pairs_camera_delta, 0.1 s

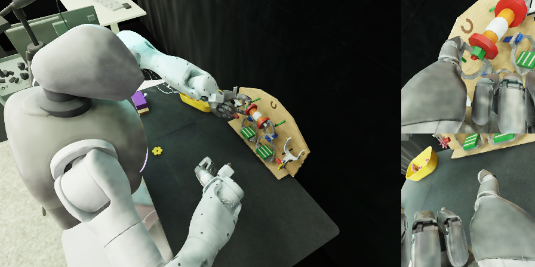R 66 109 914, 39 -60 70, 91 16 -37, 89, tips -63 -46 200, -63 -152 199, -27 -79 96, -7 -82 91, 12 -87 82. L 197 -111 965, 93 26 -26, 2 66 75, 64, tips -58 59 197, -59 138 198, -26 79 97, -7 82 92, 11 86 82. Camera 926, 0 -63 -78

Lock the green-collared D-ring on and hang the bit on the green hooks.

R: position x=+0 y=+0 z=+0 grip=+2 index index_x=+0 index_y=+0 index_z=+0 | L: position x=+3 y=-1 z=+0 rotation rx=-1.0 ry=+0.5 rz=-0.9 grip=-43 thumb thumb_x=+0 thumb_y=+0 thumb_z=+0 index index_x=+0 index_y=+0 index_z=+0 middle middle_x=+0 middle_y=+0 middle_z=+0 little little_x=+0 little_y=+0 little_z=+0
